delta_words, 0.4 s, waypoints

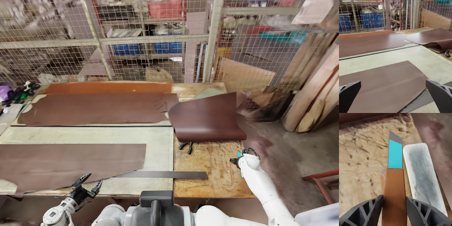R 428 1041 512, 15 86 48, 95 0 -30, 28. L -461 951 389, 38 27 88, 91 2 -40, 80. Camera 1154, -2 73 69, 100 3 0

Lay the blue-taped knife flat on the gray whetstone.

R right 61 down 32 away 1 ccw 8 close 11
